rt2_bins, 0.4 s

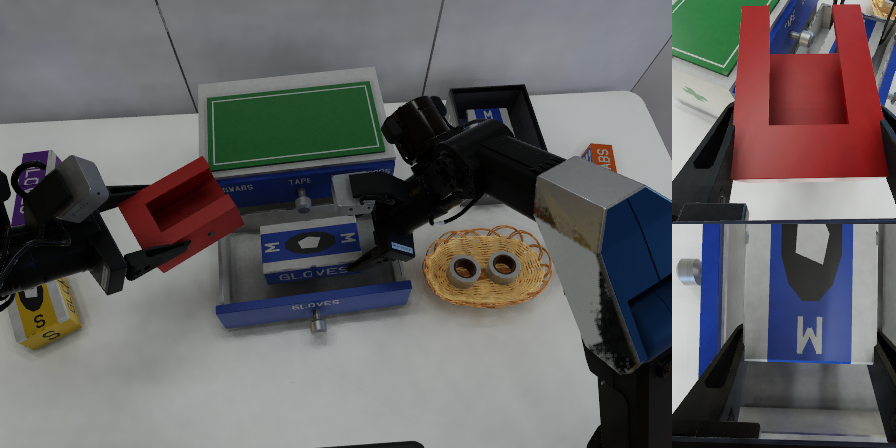R 334 -42 90, -6 66 -75, 100 9 0, 68. L 312 167 212, 50 -75 -43, -85 -52 -8, 76. Camera 43 -8 686, 47 -2 -88, -5 -100 0

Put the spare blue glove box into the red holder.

0 117 97 146 151 114 133 106 125 123 124 129 129 124 87
